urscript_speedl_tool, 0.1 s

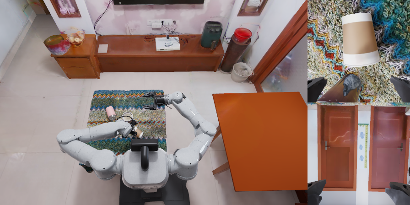R -88 1068 644, -99 12 -1, 1 0 -100, 77. L -187 1238 490, 8 94 33, -61 30 -73, 78. Camera 1362, -1 86 51, 100 1 0

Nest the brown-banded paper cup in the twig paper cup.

speedl(in_tool([0.000, 0.000, 0.000, 0.00, 0.00, 0.00]), a=5) # right
rq_move(0) # right
speedl(in_tool([0.007, 0.006, 0.038, -0.10, 0.15, -0.15]), a=5) # left
rq_move(0) # left
